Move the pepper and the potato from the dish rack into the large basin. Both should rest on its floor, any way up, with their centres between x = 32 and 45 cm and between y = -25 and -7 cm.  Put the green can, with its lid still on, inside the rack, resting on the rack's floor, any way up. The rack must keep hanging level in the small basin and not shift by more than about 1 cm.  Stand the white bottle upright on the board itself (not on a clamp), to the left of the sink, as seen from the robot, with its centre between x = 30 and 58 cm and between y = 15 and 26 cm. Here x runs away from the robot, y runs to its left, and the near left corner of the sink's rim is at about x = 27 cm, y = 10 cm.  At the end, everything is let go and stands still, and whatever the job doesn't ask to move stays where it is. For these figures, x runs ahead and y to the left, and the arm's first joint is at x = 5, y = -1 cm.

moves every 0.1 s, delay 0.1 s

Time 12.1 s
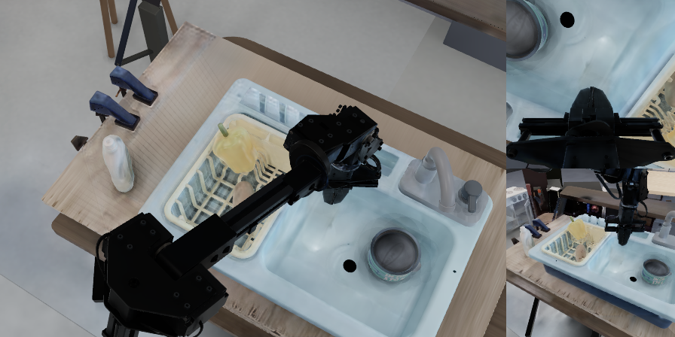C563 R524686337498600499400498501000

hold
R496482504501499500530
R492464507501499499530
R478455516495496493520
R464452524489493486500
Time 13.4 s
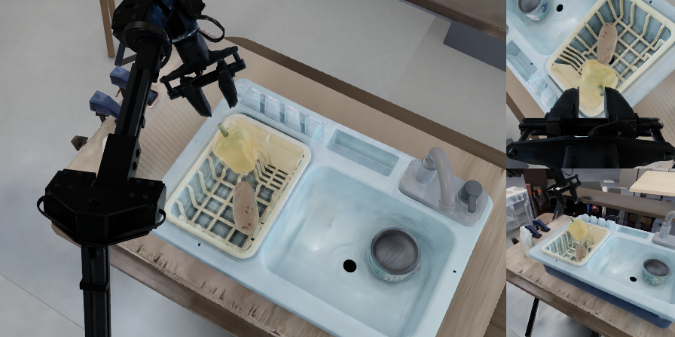C563 R486669361539583459409529472029

R502514496
R502501497
R501495500
R500496501
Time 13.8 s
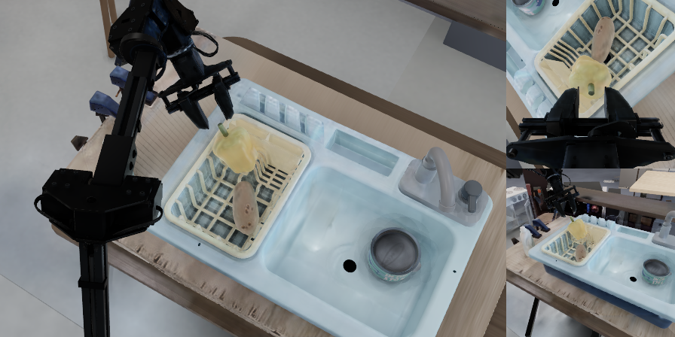C563 R486675360541581458409530470029

R500497501
R500498501
R500498500
hold
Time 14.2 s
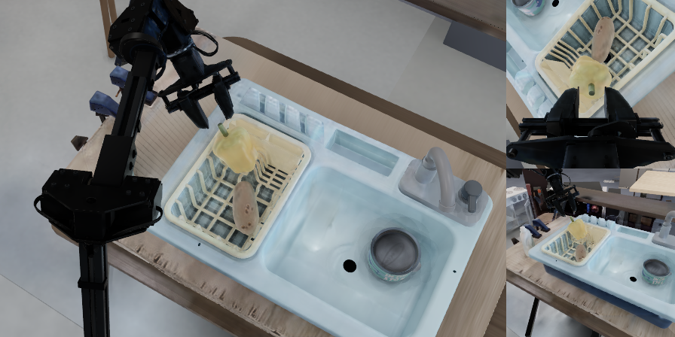C563 R486675360541581458409531471029

hold
hold
hold
R503506496
R506514493
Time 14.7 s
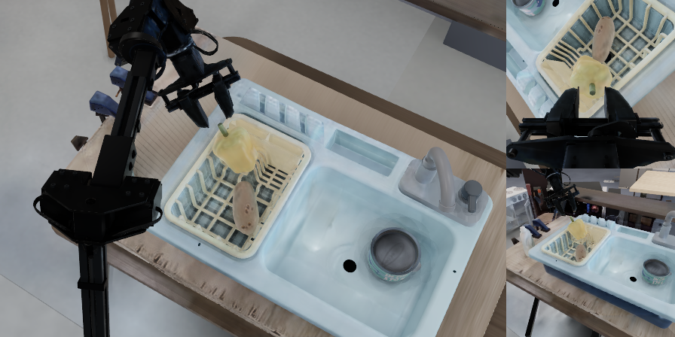C563 R486675360541582459409531471029

R506513492
R506510493
R504505496499500500471
R501502497499500501471
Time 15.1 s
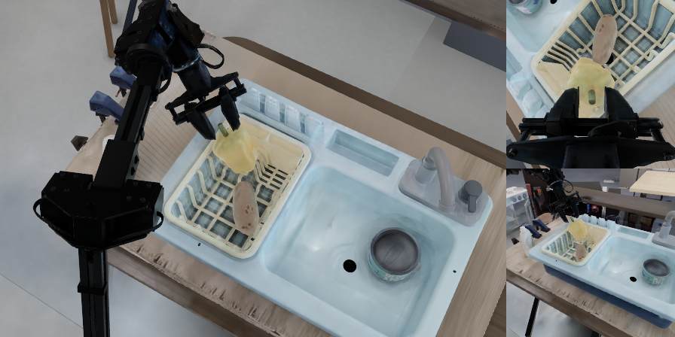C563 R488679358542581459410532471022

R500501499499500501485
hold
hold
hold
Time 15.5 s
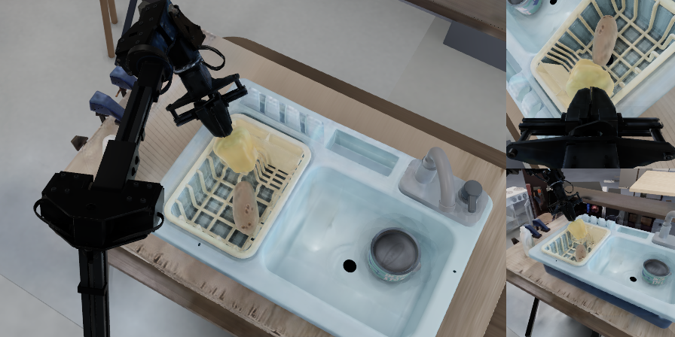C563 R488679358541581459410532471004

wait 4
R501485499500501499497
R502470499
R507459497502501499497
R510453494504500501497
R526470484516503508497
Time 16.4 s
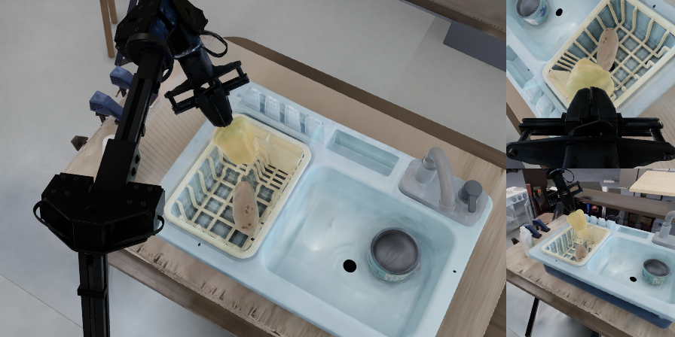C563 R489669357539582458409530472004

R540488476527506515497
R552494466529509518497
R559495461528511517497
R554499465528510517497
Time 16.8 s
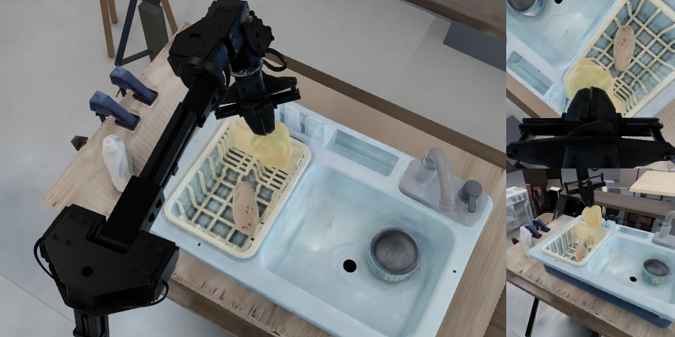C563 R504664349518598489402516486004

R548502469528509516497
R536523476517508510497
R525543481506507505497
R513547487501503504497
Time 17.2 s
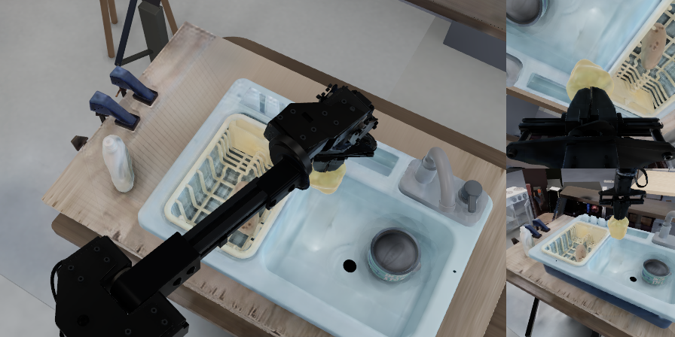C563 R520669339500598520400500499004

R507542492
R504531495499501501497
R502521496
R501510499
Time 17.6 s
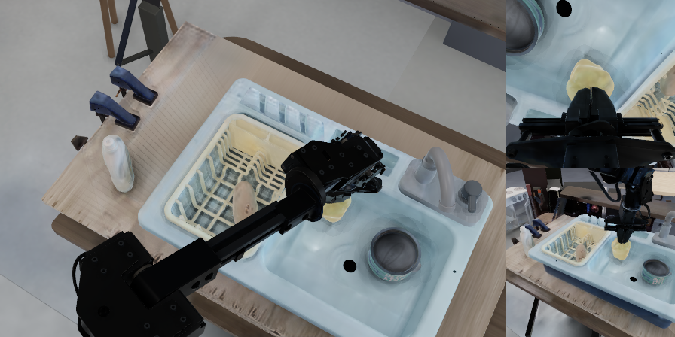C563 R523683336498598521400498501004

R499504500
R499502501
R499502501
hold
R499502501
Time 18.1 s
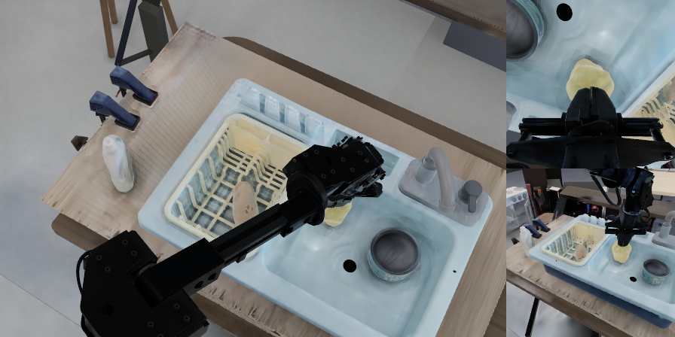C563 R524685336498598521400498501004

hold
hold
hold
R499500500500500500523
R499501500500500500523
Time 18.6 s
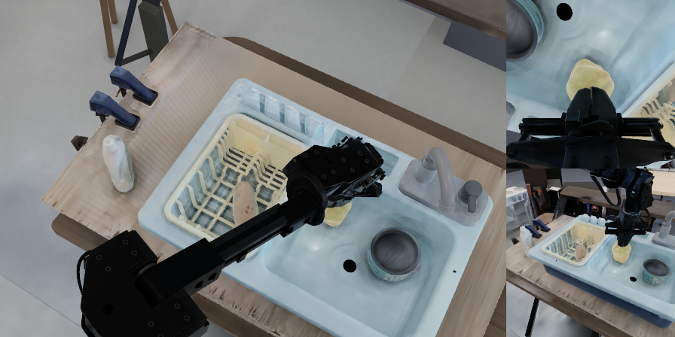C563 R524685336498598521400498501007

R499500500500500500515
hold
hold
hold
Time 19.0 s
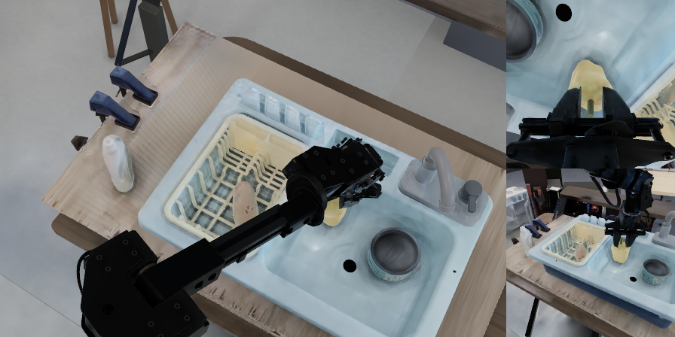C563 R523686336498598521400498501025

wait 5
R500481498
R499464496501500500500
R486468495498497496500
R474477495495494491500
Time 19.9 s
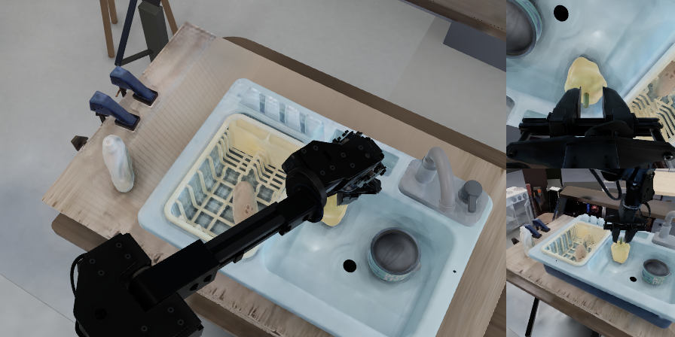C563 R522680335497598520400497499025

R455496500493491487517
R440511508492488484517
R438514511492486486509
R441512511493486488500
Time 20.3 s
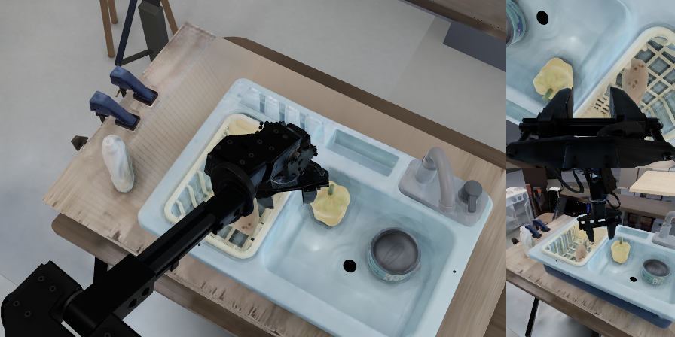C563 R506680334513599509402514489041

R460515508495490492500
R476519506496492496500
R490512503498497498500
R497505500
